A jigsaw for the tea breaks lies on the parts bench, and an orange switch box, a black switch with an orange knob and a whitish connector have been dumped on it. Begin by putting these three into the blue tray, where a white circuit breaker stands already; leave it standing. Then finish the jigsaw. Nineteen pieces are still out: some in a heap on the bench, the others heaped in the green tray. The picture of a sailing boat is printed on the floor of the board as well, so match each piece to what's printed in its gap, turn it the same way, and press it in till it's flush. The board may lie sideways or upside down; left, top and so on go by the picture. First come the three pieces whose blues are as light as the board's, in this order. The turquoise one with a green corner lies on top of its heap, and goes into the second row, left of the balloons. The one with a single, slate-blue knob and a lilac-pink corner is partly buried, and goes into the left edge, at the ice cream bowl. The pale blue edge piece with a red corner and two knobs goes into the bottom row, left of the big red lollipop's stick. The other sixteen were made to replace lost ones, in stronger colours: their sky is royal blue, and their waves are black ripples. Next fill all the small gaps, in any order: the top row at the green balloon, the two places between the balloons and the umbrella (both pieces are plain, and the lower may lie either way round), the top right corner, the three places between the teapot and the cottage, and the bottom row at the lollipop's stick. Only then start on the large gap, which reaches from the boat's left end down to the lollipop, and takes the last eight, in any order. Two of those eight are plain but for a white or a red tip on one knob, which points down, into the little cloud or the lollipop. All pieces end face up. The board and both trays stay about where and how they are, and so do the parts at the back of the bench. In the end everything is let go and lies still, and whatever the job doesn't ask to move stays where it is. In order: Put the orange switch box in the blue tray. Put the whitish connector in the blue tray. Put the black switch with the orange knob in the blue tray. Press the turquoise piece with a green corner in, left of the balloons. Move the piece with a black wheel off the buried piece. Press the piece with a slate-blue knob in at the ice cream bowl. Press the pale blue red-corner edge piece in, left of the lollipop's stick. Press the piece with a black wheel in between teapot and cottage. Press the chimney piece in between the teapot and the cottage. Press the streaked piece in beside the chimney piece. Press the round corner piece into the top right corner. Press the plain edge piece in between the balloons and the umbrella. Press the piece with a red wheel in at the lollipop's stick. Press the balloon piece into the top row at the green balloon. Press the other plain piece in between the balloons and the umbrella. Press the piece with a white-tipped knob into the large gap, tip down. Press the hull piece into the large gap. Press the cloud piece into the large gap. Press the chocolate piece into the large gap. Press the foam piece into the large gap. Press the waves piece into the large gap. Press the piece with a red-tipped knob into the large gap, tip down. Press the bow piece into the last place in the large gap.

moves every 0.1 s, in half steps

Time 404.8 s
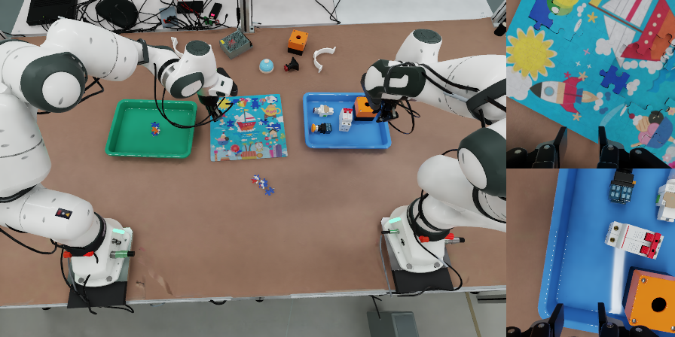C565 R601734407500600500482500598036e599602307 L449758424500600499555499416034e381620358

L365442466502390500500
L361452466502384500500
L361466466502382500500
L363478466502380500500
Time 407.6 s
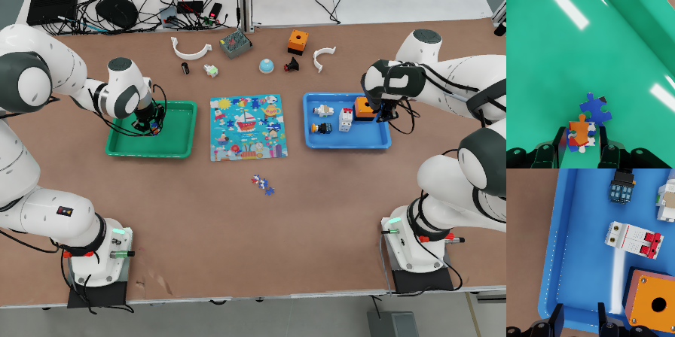C565 R601734407500600500482500598036e599602307 L390766416500600499571501570035e369610347

L500494500
L498494500
L498494500
L498496500e500498496
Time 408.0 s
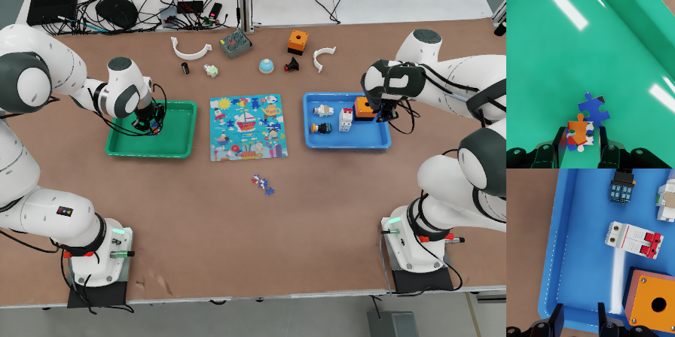C565 R601734407500600500482500598036e599602307 L390766416500600500571500570035e369609347

L498502498e500500500
L498506496e500502504
L498506494e500502504
L498506496
L498506496
L498506496
L498506496
L498506496
L498506496
L498506496
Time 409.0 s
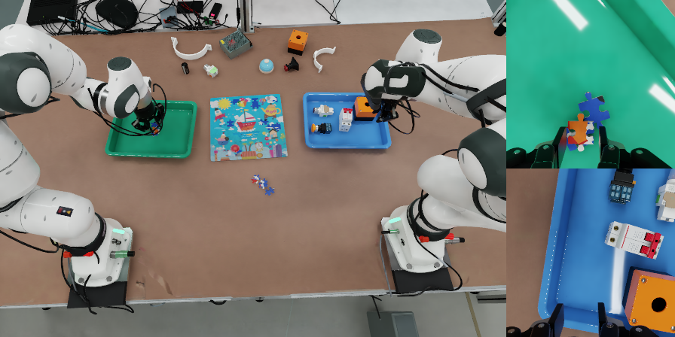C565 R601734407500600500482500598036e599602307 L390766416500600500571500571035e369609347

L500506498
L500504498
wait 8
L498502504
L498502504
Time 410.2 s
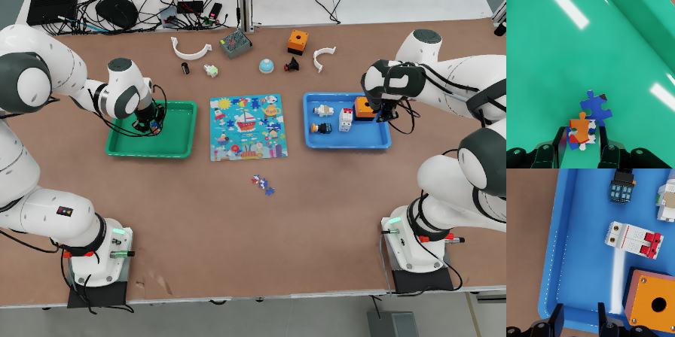C565 R601734407500600500482500598036e599602307 L390766415500600499571500570035e369609347

hold
hold
hold
hold
hold
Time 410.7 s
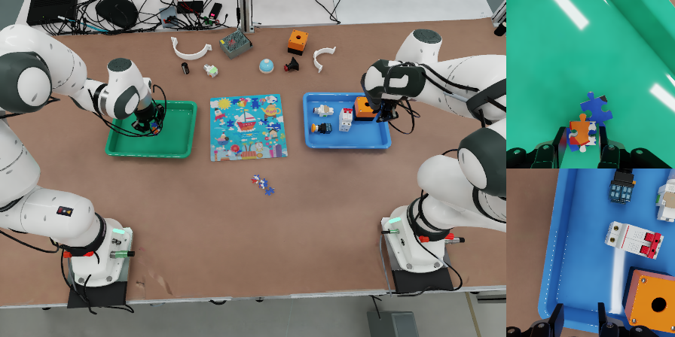C565 R601734407500600500482500598036e599602307 L390767416500600499571500570035e369610347

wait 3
L500500502
L498502504500502500500
L498504506
L498504506
L500506504
